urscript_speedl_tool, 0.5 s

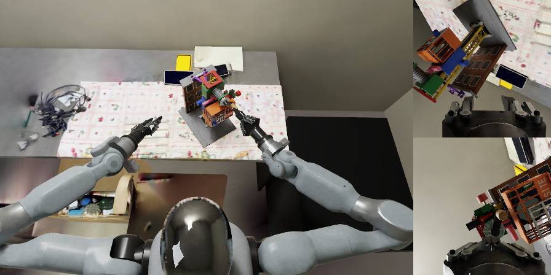R 111 895 546, -58 4 81, -37 87 -31, 2. L -208 917 517, 38 45 81, -85 51 12, 50. Camera 1221, 0 90 43, 100 0 0

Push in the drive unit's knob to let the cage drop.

speedl(in_tool([0.108, -0.025, 0.026, -0.17, -0.15, 0.07]), a=5) # right
rq_move(255) # right
speedl(in_tool([0.000, 0.000, 0.000, 0.00, 0.00, 0.00]), a=5) # left
rq_move(129) # left
